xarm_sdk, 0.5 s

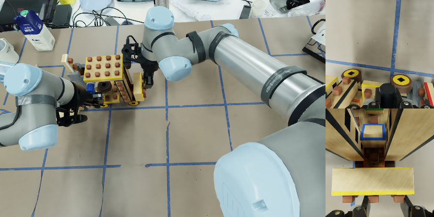R 620 75 103, -1 25 -97, 100 4 0, 46. L 518 245 131, 26 -22 -94, -3 97 -23, 21. Camera 177 -20 802, 42 4 -91, -2 -100 -5
right.set_servo_cartesian([619.6, 74.8, 102.7, -179.8, -14.6, 92.0])
right.set_gripper_position(444)
left.set_servo_cartesian([517.5, 245.0, 131.1, -166.0, 14.2, -174.9])
left.set_gripper_position(202)

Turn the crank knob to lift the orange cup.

right.set_servo_cartesian([620.7, 41.5, 103.7, -179.9, -14.7, 92.0])
right.set_gripper_position(52)
left.set_servo_cartesian([519.1, 211.0, 131.3, -166.0, 14.2, -174.8])
left.set_gripper_position(1)
